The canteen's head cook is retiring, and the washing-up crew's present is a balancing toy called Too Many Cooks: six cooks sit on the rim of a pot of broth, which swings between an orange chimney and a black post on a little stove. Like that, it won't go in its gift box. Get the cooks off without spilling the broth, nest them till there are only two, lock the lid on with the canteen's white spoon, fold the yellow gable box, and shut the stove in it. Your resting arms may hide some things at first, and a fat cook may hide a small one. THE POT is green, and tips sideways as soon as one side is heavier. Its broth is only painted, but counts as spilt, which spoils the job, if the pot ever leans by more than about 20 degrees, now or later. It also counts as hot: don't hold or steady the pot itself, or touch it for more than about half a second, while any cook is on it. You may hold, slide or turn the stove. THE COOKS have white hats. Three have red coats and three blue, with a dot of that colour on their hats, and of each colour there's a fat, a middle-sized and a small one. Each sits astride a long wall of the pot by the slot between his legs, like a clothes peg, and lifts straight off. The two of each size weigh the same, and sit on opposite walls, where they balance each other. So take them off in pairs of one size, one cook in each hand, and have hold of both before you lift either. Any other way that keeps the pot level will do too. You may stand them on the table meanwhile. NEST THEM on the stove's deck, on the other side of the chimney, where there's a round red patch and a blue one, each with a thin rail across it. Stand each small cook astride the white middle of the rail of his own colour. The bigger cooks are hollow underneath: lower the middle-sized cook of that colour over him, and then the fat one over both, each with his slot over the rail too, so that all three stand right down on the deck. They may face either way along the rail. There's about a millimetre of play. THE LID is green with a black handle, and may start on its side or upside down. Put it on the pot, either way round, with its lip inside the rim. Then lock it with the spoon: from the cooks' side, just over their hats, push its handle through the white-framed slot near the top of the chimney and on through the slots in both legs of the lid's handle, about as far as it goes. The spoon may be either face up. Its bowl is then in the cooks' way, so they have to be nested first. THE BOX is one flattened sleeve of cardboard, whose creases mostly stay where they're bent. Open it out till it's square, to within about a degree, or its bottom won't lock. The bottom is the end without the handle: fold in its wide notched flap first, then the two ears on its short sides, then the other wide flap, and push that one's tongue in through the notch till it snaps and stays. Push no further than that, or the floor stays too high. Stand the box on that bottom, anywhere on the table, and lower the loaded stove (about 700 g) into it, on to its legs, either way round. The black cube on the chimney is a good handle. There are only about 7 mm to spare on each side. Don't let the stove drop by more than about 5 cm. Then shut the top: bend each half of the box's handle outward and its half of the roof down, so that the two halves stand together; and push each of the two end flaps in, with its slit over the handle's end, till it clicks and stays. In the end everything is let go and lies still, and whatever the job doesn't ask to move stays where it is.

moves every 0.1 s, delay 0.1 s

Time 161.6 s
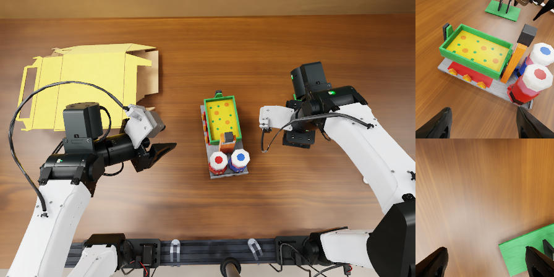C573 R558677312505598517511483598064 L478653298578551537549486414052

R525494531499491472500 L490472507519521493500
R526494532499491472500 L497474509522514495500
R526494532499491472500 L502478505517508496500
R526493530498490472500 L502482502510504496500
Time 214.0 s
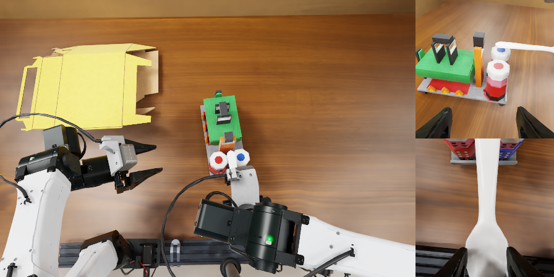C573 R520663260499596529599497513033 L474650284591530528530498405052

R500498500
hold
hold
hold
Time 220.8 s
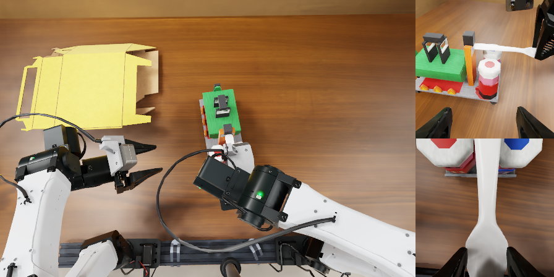C573 R520666271500597524599496515033 L474650284591530528530498405052

R499495487496501503490
R499498488496501502490
R499499489497501502490
R499500490497500502490
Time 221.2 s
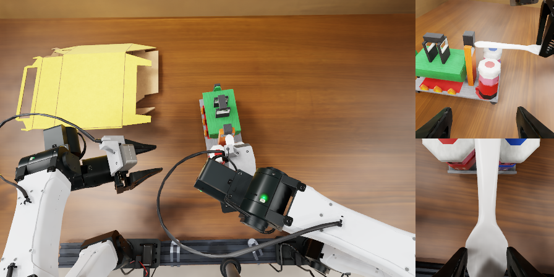C573 R520664270499597524599497515033 L474650284591530528530498405052

R500501490497500502490
R501502491497500502490
R501503492497500501490
R502504493497500500490
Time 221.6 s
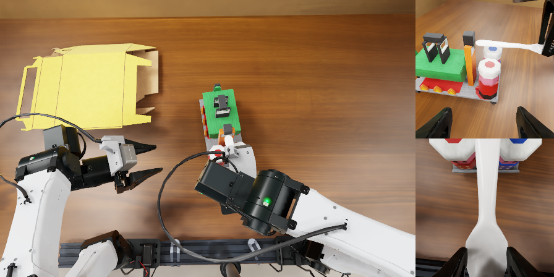C573 R519663269497597524599500514033 L474650284591530528530498405052

R503506495497500499490
R503505497
R504505498
R503504499
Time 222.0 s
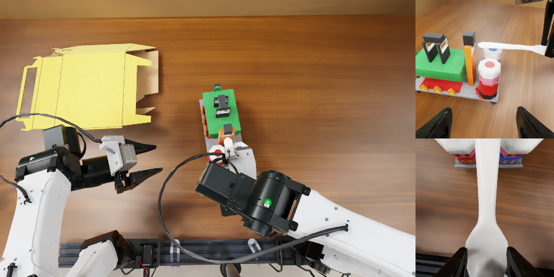C573 R519663268496598522599500514033 L474650284591530528530498405052

R503503500
hold
hold
hold
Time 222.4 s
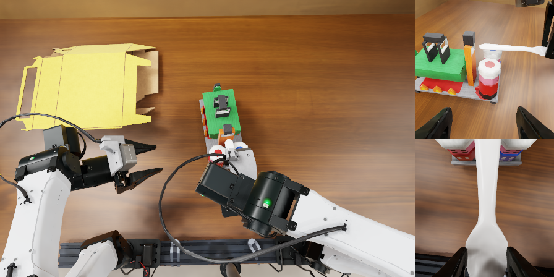C573 R520664267497598521599500514033 L474650284591530528530498405052

hold
R500501501
R500502502501500500490
R500504503503499500490
R499506505504499500490
R499504505504500500490
R499504506505499499490
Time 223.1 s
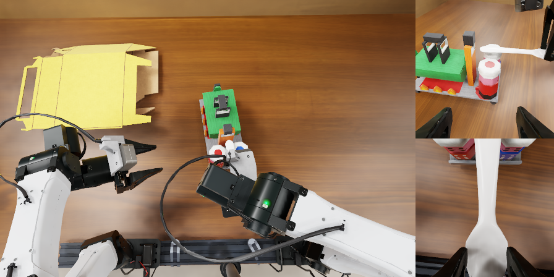C573 R520666268498598521599499514033 L474650284591530528530498405052

R499504507505499500490
R499504507505499500490
R500501505504499499490
R499499504504499499490
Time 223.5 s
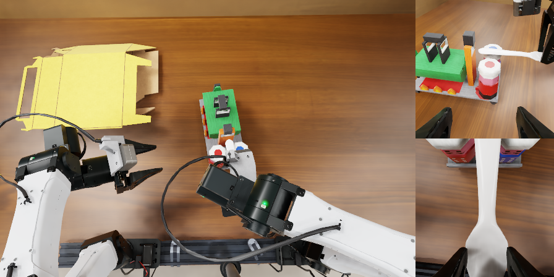C573 R520668268498597523599499514033 L474650284591530528530498405052

R499498504504499500490
R499498504503499500490
R498498503503499500490
R498498502
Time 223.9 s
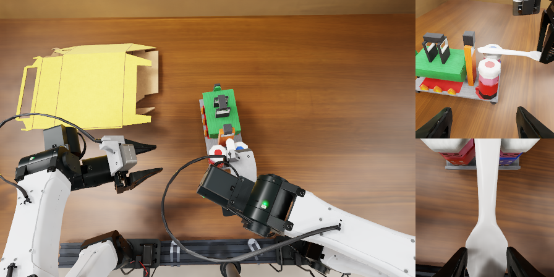C573 R520668269498597525599499514033 L474650284591530528530498405052

R498499502
R499499502
hold
hold
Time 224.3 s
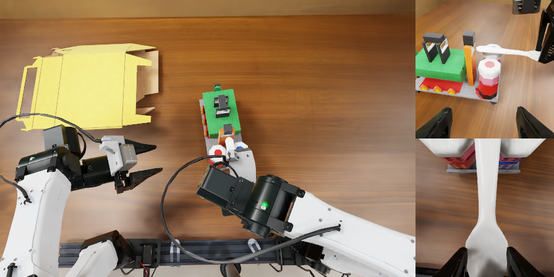C573 R520668269498596526599498515033 L474650284591530528530498405052

hold
R499499501
R498499501
R497499504
R497498506499499501490
R496498509
R495499510
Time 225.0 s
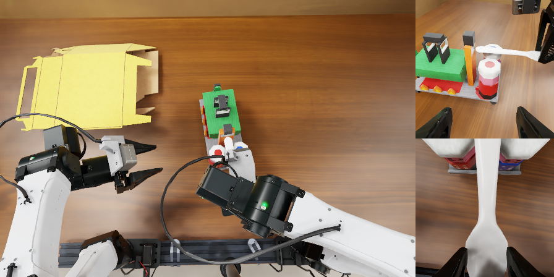C573 R520668270497596527599498517033 L474650284591530528530498405052

R495499512
R494499513
R493498514
R492497514
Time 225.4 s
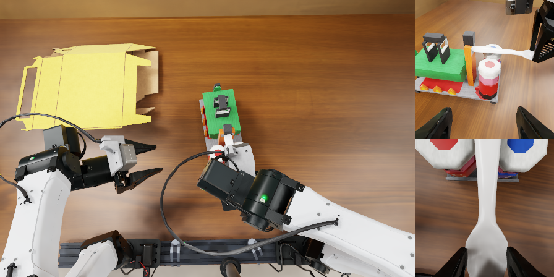C573 R520668273498596527598497517033 L474650284591530528530498405052

R492498513
R492498512
R493498510
R493498510
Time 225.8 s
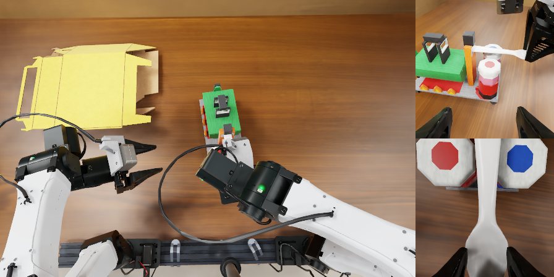C573 R519668276498596527598497517033 L474650284591530528530498405052

R493498511
R493498510
R493498507
R493498505
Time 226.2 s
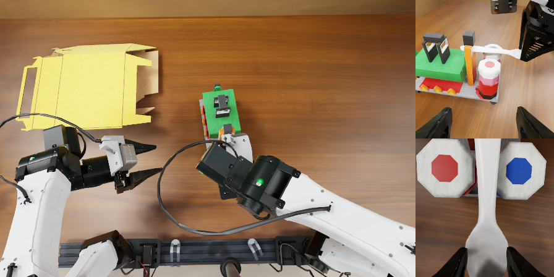C573 R519668278498596527598497518033 L474650284591530528530498405052

R493498504498501502490
R494498504498501502490
R494498504498501502490
R496498503
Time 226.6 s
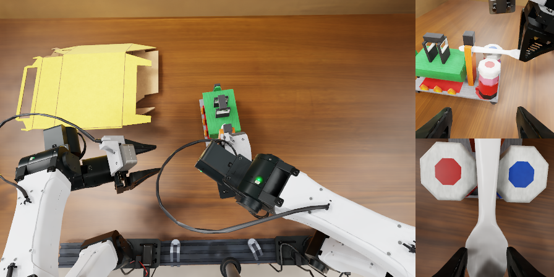C573 R518668279498596527598498517033 L474650284591530528530498405052

R497499501
R498499500
hold
hold
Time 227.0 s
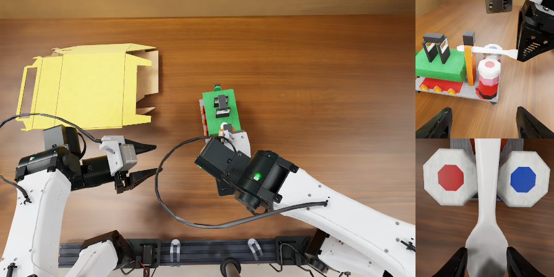C573 R518668280497597526599498517033 L474650284591530528530498405052

R499499501
R499499502500501501490
R499499505
R498499508501501500490
R498500512
R498500514
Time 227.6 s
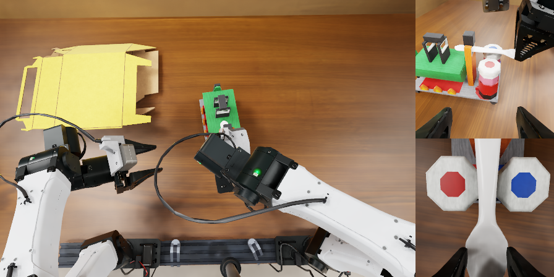C573 R517667281497597525599499515033 L474650284591530528530498405052

R499500515
R499500515
R499501515
R499501515
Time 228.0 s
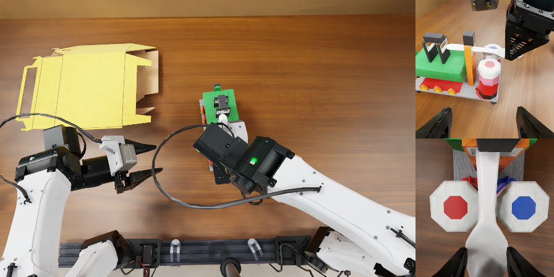C573 R516667286496597526599500515033 L474650284591530528530498405052

R500501516
R500501516
R500501516
R499501515
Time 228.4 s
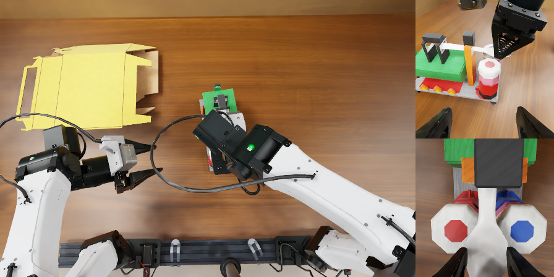C573 R515667291496597526599500515033 L474650284591530528530498405052

R499501515
R499501513
R500501509
R500501508
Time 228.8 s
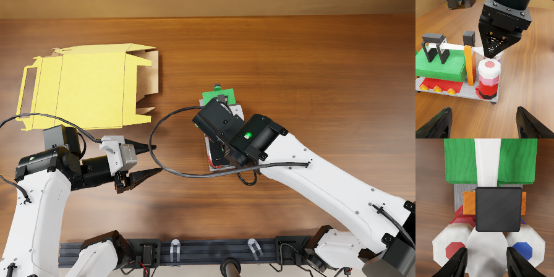C573 R514667295496597526599500515033 L474650284591530528530498405052

R500501509
R500501508
R500502507
R500502508
